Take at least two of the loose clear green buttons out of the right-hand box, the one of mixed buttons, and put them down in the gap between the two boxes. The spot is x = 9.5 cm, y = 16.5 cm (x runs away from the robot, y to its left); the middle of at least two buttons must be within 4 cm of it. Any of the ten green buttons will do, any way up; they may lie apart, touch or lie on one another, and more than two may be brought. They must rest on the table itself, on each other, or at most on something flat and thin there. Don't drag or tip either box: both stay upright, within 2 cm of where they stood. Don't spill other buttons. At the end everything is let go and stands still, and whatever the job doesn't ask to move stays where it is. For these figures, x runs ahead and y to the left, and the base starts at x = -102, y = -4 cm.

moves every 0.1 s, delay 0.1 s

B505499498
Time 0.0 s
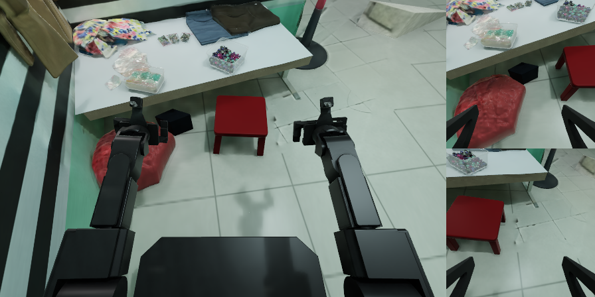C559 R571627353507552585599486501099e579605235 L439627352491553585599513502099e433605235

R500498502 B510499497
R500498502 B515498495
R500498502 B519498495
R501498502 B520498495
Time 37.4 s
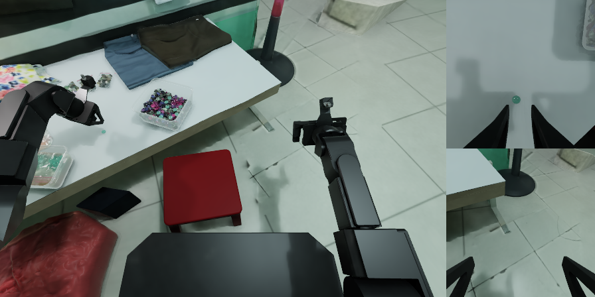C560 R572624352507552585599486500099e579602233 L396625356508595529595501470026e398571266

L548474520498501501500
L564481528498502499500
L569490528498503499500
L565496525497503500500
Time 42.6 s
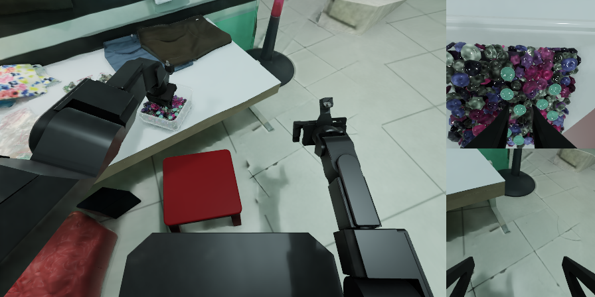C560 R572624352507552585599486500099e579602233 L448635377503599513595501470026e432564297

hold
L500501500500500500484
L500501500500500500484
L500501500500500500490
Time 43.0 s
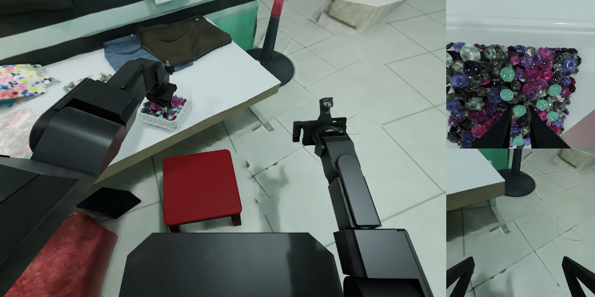C560 R572624352507552585599486500099e579602233 L448635377504599513595501470013e432564297

hold
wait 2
L500499500500500500507
L500496500
L500492500
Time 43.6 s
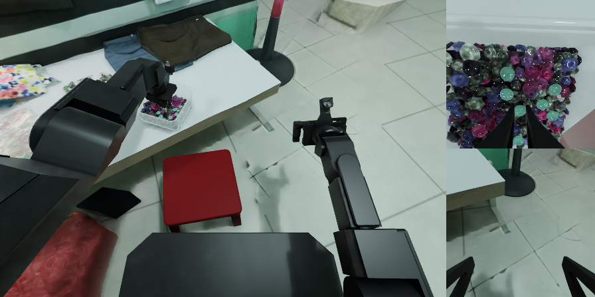C560 R572624352507552585599486500099e579602233 L448635377503599512595501469013e432564297

L500487501
L498485501
L497487498
L493494498
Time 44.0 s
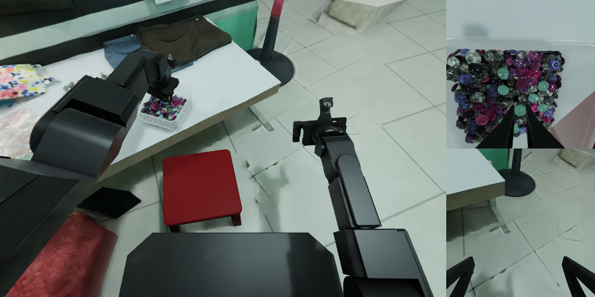C560 R572624352507552585599486500099e579602233 L452628378503599512595501467013e432564297

L490499498
L490503497
L491504497
L491505497
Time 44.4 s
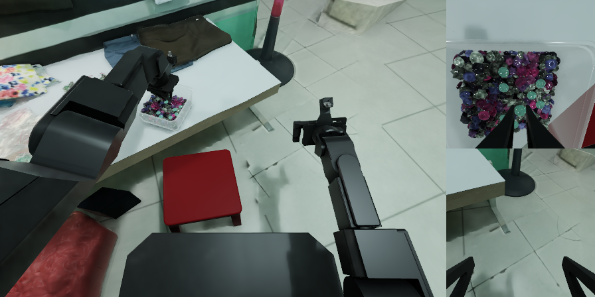C560 R572624352507552585599486500099e579602233 L451627378503599513594502467013e431565296

L491505497
L492504497
L496502498
hold
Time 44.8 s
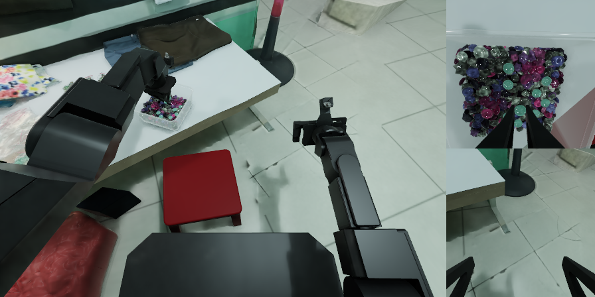C560 R572624352507552585599486500099e579602233 L449628377503599513595501469013e430565295

hold
hold
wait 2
L500498500
L500495500
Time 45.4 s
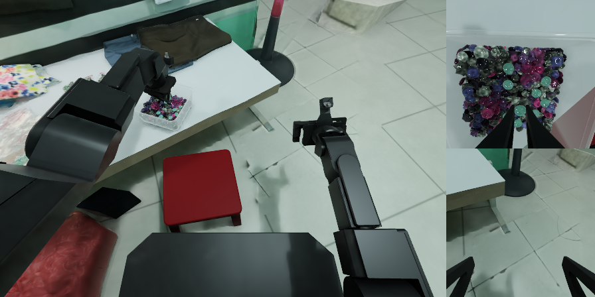C560 R572624352507552585599486500099e579602233 L449627377503599513595501469013e429566295

L497487499
L493482497
L482480493
L474481490
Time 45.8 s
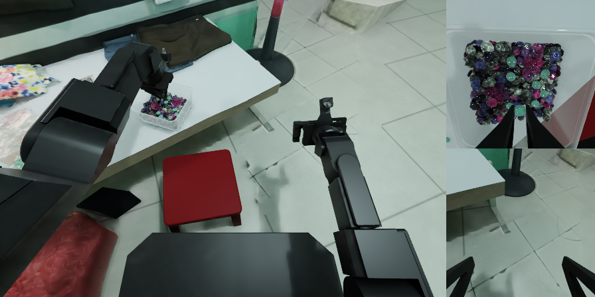C560 R572624352507552585599486500099e579602233 L446621375504599512595500469013e425567292

L462490484502498501500
L457496481501497501500
L455501477e464503475
L454502478501499500500e463499475
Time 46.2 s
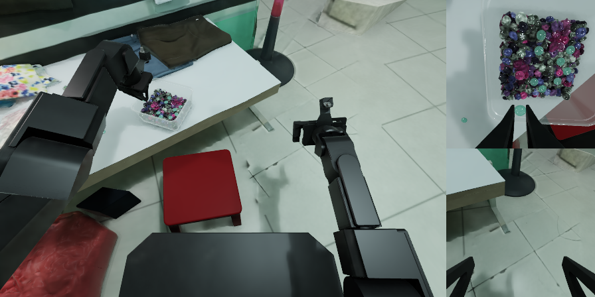C560 R572624352507552585599486500099e579602233 L431619368506599512596498473013e414570283

L449502478501499503500
L454504476500498501500
L457505477
L455506478500498501500
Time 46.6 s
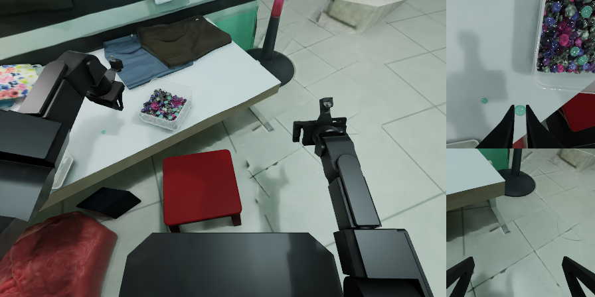C560 R572624352507552585599486500099e579602233 L412620358503599513597500474013e402568274

L456512480500497501500e473490480
L460519480500497500500e477490483
L465531481498499503500
L474542482497499501500
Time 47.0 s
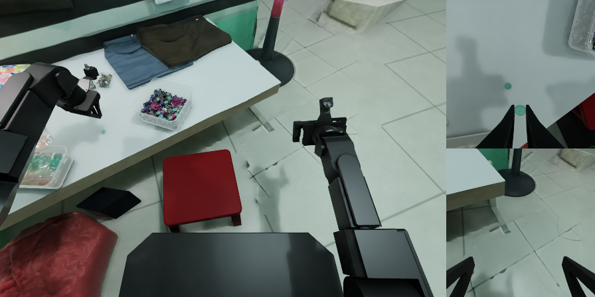C560 R572624352507552585599486500099e579602233 L396623353503599517597501477013e394566267

L485545486496499500500
L489544489496499501500
L496536492496499501500
L504528496497500500500
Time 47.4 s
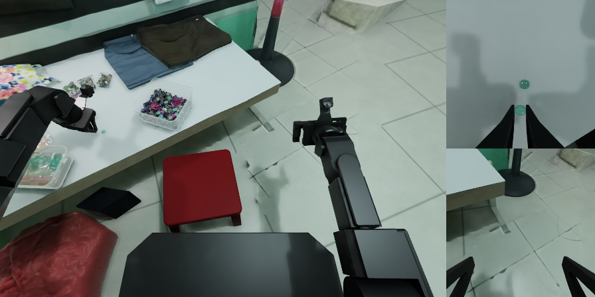C560 R572624352507552585599486500099e579602233 L389638348501599514598502479013e393566267

L510516503
L509510504
L506505504
L507504504
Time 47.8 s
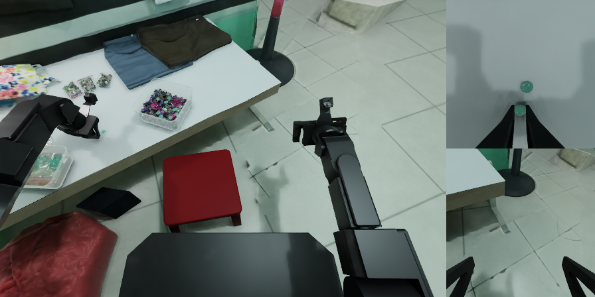C560 R572624352507552585599486500099e579602233 L389641347502599514598501479013e394566268

L507504504499501500514
L507504504499501500514
L508504504499501500510
L509504503
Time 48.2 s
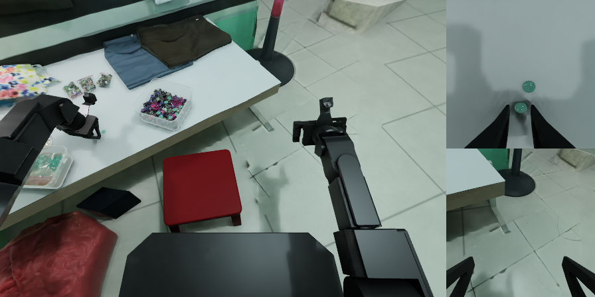C560 R572624352507552585599486500099e579602233 L389641348501599513598502479026e395566268

L508503503
L502502502
hold
hold
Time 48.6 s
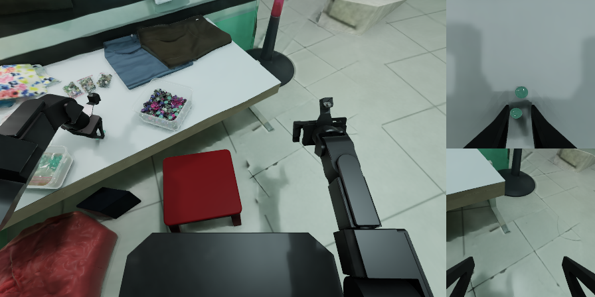C560 R572624352507552585599486500099e579602233 L391642349502599513598501478026e396566269

hold
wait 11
L501498500
L501495500
L501485499
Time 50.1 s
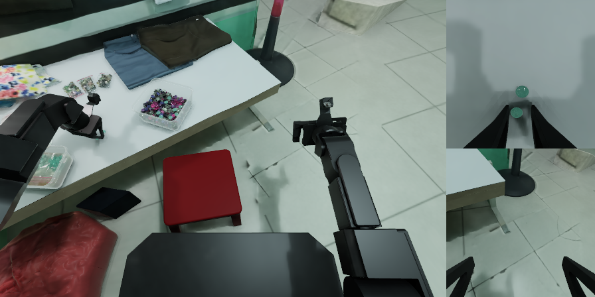C560 R572624352507552585599486500099e579602233 L391642348501599511597501478026e395566269

L500475499
L500464497503501499515
L493457492503499500515
L491458493503500501516
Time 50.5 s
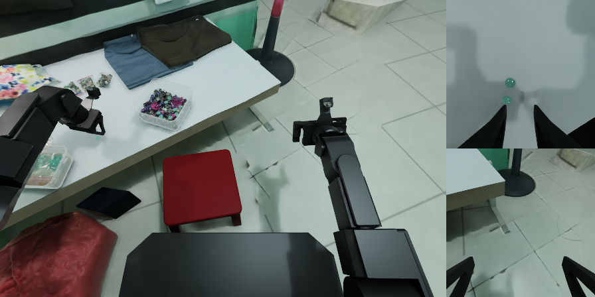C560 R572624352507552585599486500099e579602233 L394631347503599511598499478039e393567266

L496462495503501501509
L498474497503500501507
L496484496e486489492
L494493495e488490495
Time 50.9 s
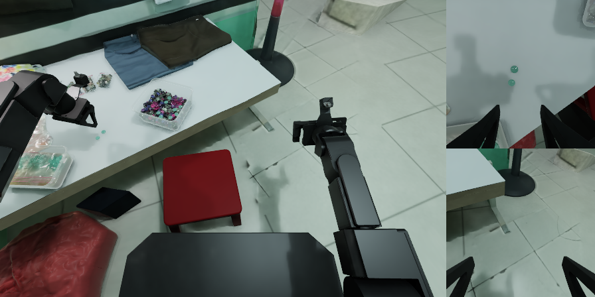C560 R572624352507552585599486500099e579602233 L395621346505599514598498478049e390565261

L489496495499501503500
L494496498
L495496500
L495496500
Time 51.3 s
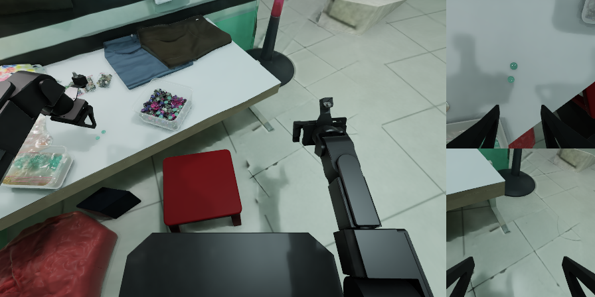C560 R572624352507552585599486500099e579602233 L394621345503599512597500478049e388563261

L495496500
L495496500
L496497500
L498498500
hold
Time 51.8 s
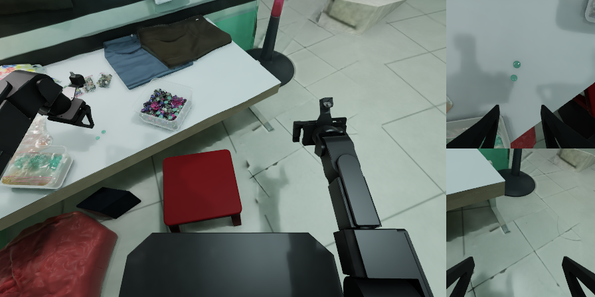C560 R572624352507552585599486500099e579602233 L393620345502599512597501478049e387563260

hold
hold
hold
hold
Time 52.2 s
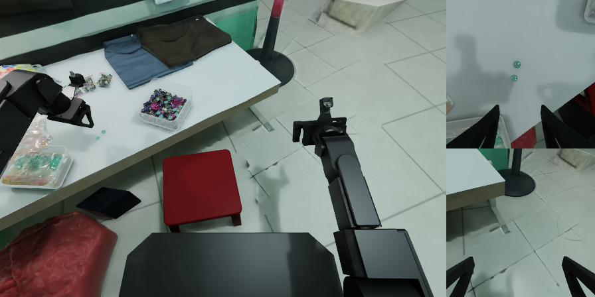C560 R572624352507552585599486500099e579602233 L393620345502599513597501478049e387563260

hold
hold
hold
hold
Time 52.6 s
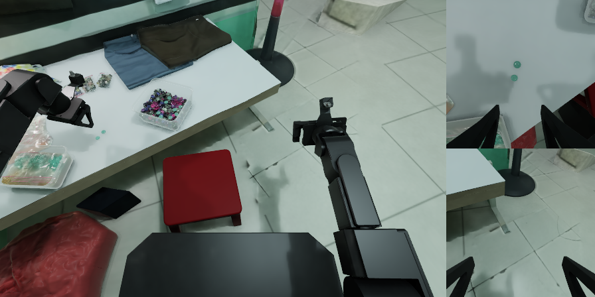C560 R572624352507552585599486500099e579602233 L393620345502599513597501478049e387563260

hold
hold
hold
hold
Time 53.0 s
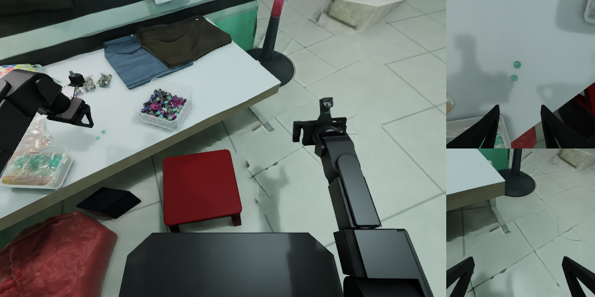C560 R572624352507552585599486500099e579602233 L393620345502599513597501478049e387563260

hold
hold
hold
hold
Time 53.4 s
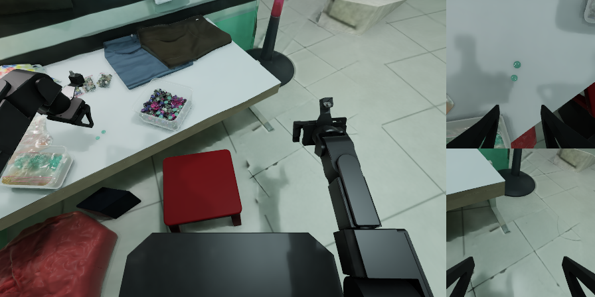C560 R572624352507552585599486500099e579602233 L393620345502599513597501478049e387563260

done
